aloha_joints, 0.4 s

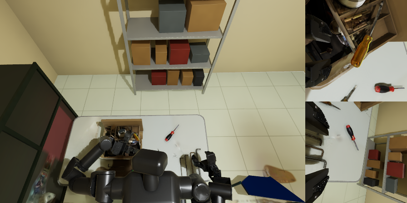R joints 57 -8 -47 -161 -29 48 30, 267 -335 189, 79 20 -58, 25 -97 1, 82. L joints -20 56 -28 -125 106 68 47, 343 161 80, 30 -29 -91, -49 -86 12, 45. Camera -112 -24 1392, 57 2 -82, 0 -100 -2
[-0.343, 0.974, -0.494, -2.179, 1.850, 1.180, 0.825, 0.55, 0.990, -0.148, -0.824, -2.813, -0.500, 0.831, 0.517, 1.00]

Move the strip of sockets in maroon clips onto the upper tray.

[-0.324, 0.965, -0.498, -2.174, 1.804, 1.173, 0.794, 0.54, 0.990, -0.148, -0.824, -2.813, -0.500, 0.831, 0.517, 1.00]
